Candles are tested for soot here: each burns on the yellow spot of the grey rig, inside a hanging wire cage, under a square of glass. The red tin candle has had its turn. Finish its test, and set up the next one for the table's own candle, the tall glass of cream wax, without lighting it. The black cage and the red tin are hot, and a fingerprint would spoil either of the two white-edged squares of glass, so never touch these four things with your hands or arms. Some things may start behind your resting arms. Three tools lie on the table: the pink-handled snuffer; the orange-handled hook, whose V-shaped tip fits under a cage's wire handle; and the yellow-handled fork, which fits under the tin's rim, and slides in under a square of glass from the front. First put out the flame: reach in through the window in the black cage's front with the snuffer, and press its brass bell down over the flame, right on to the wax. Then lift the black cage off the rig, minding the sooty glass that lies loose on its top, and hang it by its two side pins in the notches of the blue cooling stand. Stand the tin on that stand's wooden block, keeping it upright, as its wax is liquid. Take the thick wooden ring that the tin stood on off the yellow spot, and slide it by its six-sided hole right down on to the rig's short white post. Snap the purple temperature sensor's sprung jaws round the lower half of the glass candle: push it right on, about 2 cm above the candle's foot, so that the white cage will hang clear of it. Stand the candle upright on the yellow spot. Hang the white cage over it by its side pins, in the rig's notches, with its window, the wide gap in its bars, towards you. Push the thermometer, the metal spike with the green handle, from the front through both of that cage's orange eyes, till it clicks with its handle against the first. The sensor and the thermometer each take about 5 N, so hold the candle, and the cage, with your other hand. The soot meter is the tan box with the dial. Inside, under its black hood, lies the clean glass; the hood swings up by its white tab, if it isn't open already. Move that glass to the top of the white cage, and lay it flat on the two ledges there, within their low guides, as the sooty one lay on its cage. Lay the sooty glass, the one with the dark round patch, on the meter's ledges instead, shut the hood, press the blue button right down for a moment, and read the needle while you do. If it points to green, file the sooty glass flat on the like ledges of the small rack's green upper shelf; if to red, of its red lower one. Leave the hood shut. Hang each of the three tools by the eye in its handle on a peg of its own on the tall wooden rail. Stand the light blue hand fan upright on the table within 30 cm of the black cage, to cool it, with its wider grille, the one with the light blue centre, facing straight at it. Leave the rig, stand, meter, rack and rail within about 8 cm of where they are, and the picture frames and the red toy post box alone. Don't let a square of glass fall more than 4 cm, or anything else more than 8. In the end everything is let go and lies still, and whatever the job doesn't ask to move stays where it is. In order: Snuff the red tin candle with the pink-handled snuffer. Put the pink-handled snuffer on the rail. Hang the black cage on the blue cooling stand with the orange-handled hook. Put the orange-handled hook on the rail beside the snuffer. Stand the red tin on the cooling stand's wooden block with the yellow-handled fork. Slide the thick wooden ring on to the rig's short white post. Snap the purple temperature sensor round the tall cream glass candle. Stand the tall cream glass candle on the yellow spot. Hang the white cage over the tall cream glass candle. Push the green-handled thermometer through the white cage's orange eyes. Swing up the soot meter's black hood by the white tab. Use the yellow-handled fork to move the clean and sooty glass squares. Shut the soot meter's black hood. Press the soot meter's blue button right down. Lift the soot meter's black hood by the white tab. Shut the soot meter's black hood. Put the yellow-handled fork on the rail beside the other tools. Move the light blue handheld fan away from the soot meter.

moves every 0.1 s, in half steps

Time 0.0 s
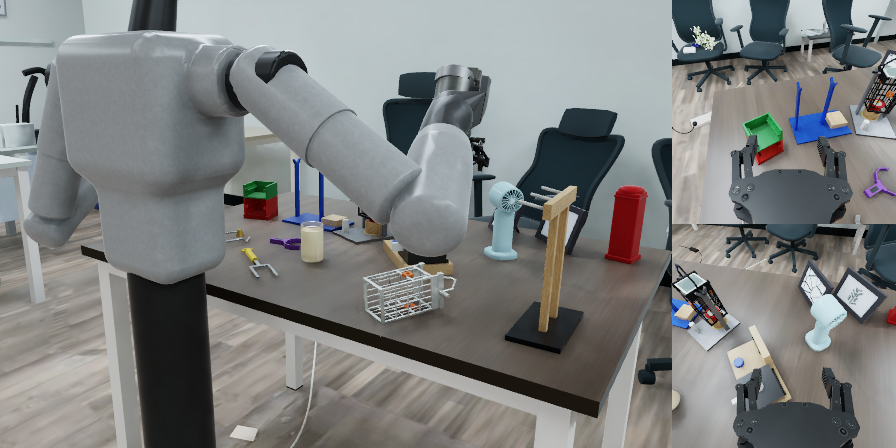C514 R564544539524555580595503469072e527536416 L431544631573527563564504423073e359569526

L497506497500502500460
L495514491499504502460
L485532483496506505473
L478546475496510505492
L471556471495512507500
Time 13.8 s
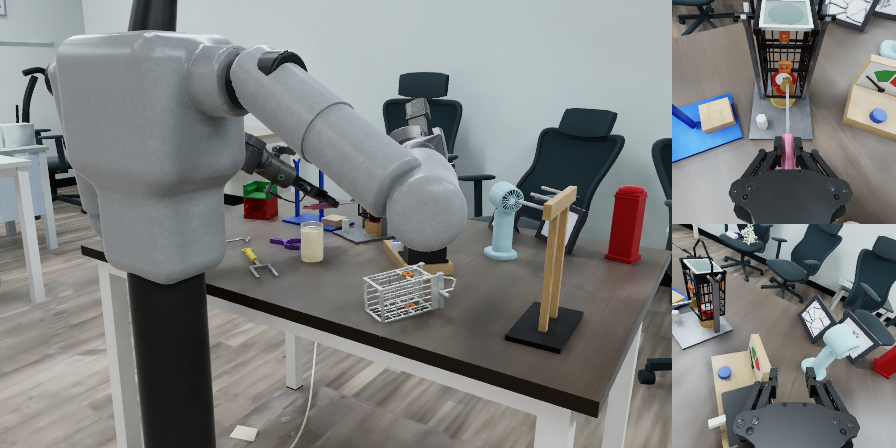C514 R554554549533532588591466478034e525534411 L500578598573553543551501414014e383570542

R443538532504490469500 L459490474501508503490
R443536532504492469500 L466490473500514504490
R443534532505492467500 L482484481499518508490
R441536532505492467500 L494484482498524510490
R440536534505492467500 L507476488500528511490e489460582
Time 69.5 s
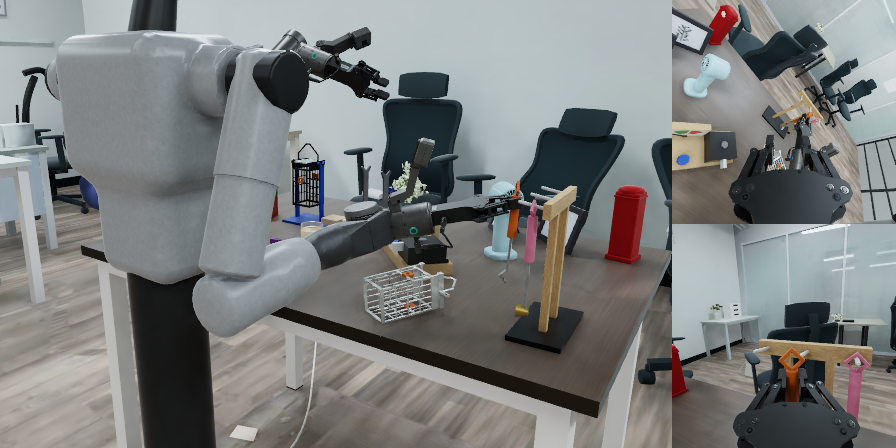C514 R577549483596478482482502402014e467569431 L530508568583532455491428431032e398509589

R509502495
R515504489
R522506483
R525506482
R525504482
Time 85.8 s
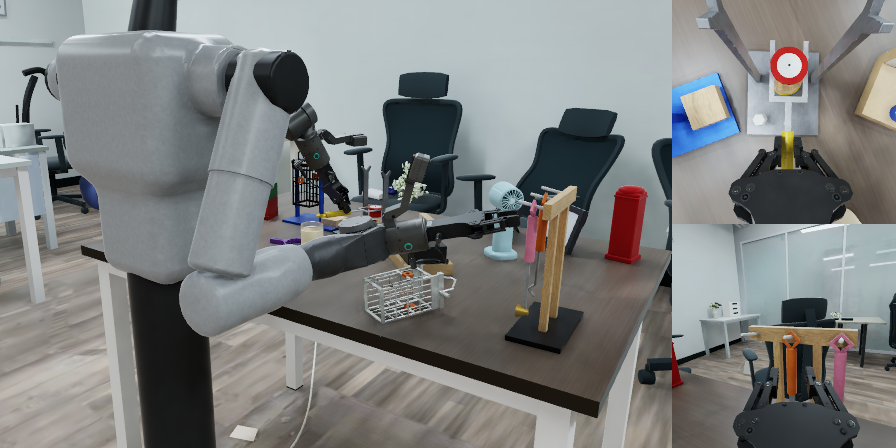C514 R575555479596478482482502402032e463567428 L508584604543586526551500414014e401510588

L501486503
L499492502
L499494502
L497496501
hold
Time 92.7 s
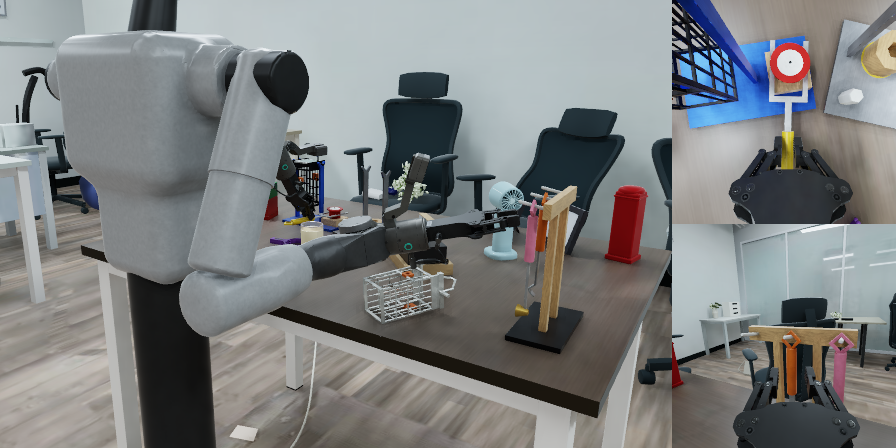C514 R575555479596478482482502402032e463567428 L484593620537586535568501426014e382513590

L495500496
L487500490
L480502485
L475502477
L470500472
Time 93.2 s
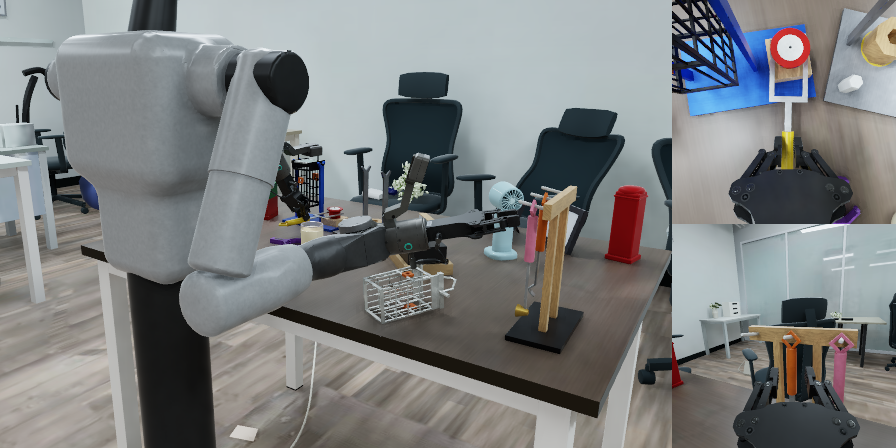C514 R575555479596478482482502402032e463567428 L480593617537586535568501426014e378513590

L461500468499498502490
L453502467
L442504473502494501490
L430504481504488502490
L449504487501492503490
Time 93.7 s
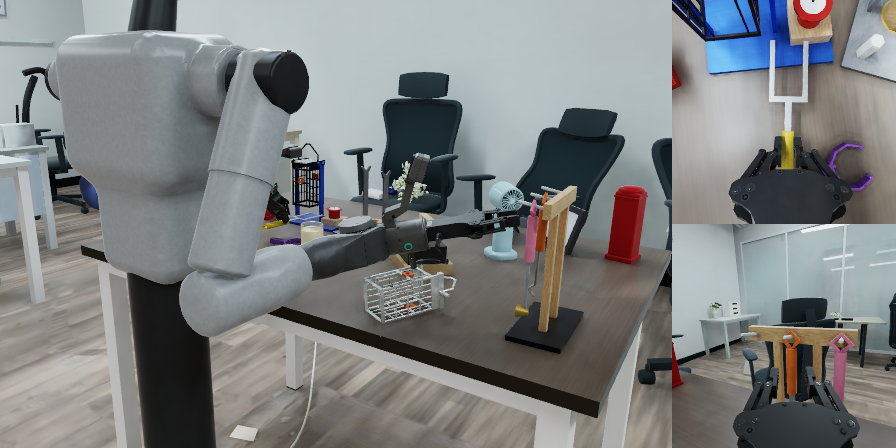C514 R575555479596478482482502402032e463567428 L466593611534586538572503431014e367513588

L452502495499492502490
L446500504500488500490
L445502507500488500490
L464502502500494500490
L472500505500494500490
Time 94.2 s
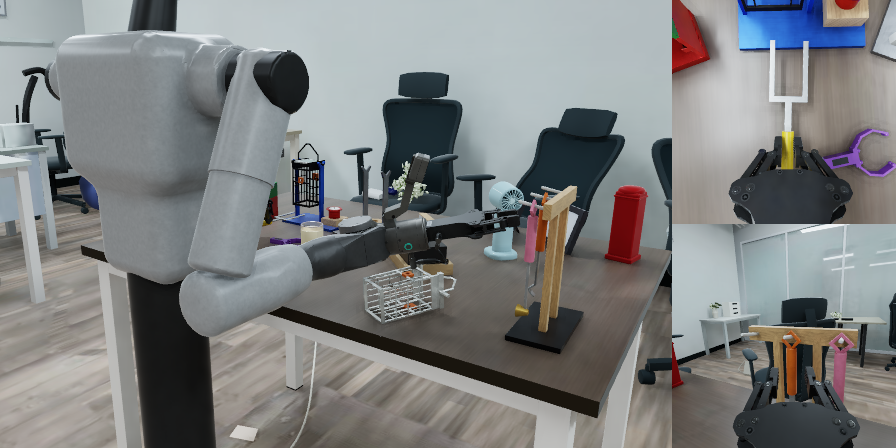C514 R575555479596478482482502402032e463567428 L456593612531586541577502436014e359512586

L474500506500494500490
L474502506499494502490
L479502504497494501490
L483500504
L485498505500496500490
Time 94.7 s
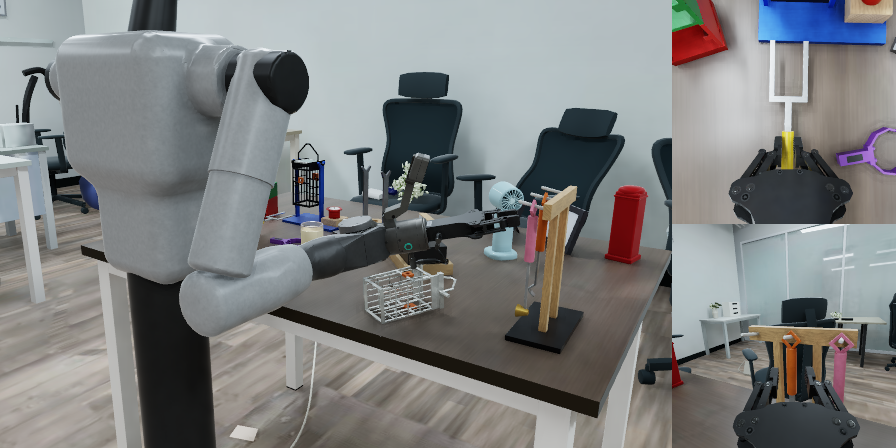C514 R575555479596478482482502402032e463567428 L450593614529586542580502440014e355511584

L487498505
L489498506499496497490
L491498507
L494498504
hold
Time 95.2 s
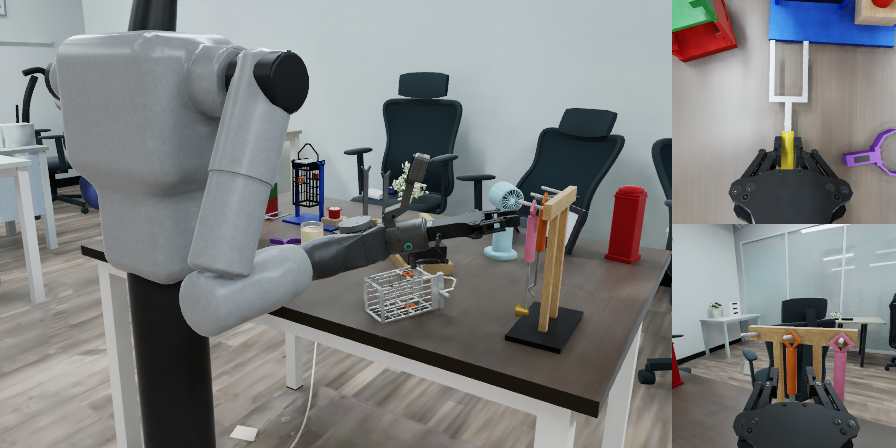C514 R575555479596478482482502402032e463567428 L448593615529586542581501442014e353511583

hold
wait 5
L500504500
L500508500
L500516500
L499522502
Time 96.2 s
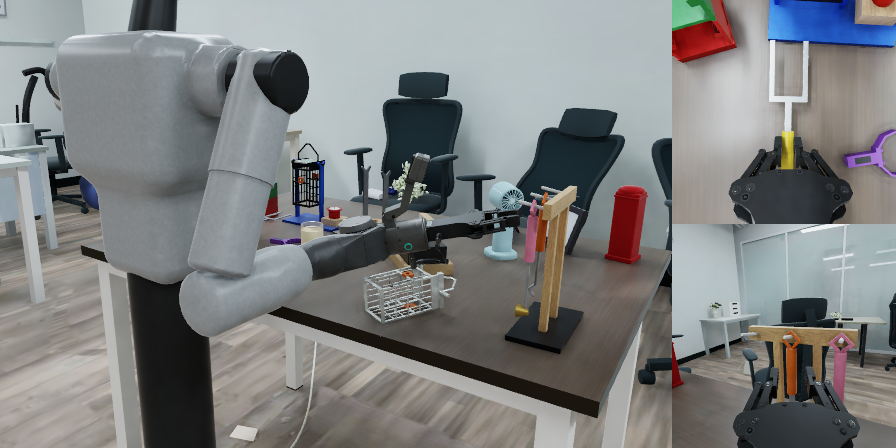C514 R575555479596478482482502402032e463567428 L448595615529586542581501442014e353511583

L498518499
L498516499
L500516500
L500518500
L500514500
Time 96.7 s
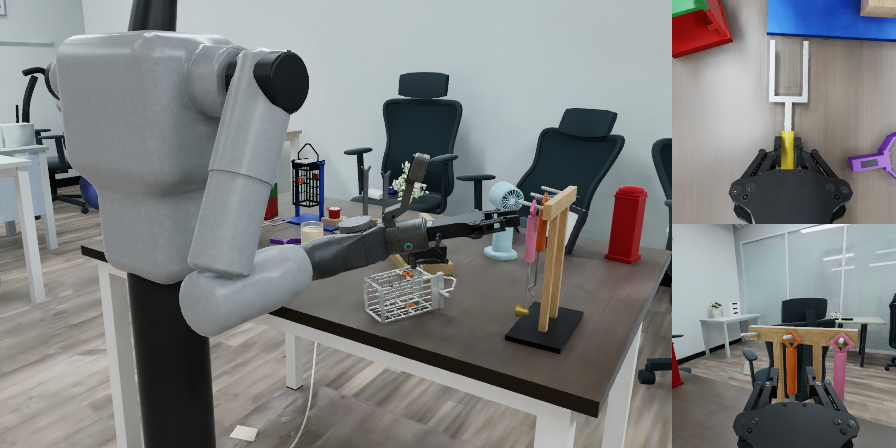C514 R575555479596478482482502402032e463567428 L448598615529586542581501442014e354513584

L500512500
L499514502
L497512501
L498508499
L500504500500500500520
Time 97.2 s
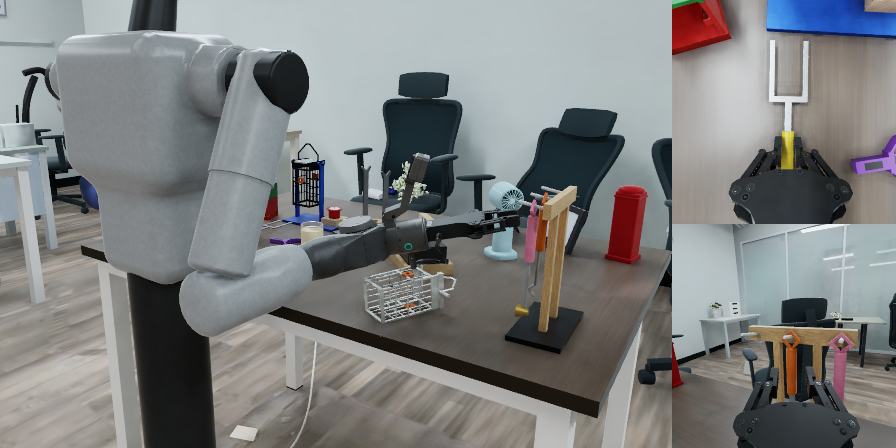C514 R575555479596478482482502402032e463567428 L448600615529586542581501442015e354513584

L500504500500500500520
L498504499500498500516
L497504501
hold
hold
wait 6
